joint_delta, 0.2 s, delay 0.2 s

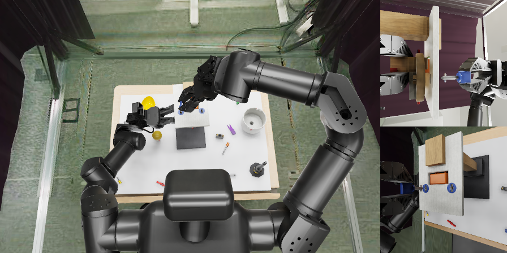R joints -127 -30 112 -102 97 -46 -36, 417 25 405, -2 50 -87, -100 -4 0, 23. L joints -34 24 -57 -53 68 -38 -76, 443 4 279, 4 -94 35, -100 -4 0, 28. Camera 3 16 1334, 34 -1 -94, -2 -100 1

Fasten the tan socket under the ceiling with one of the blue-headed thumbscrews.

R500500500500500500500487 L500512499476498507515486
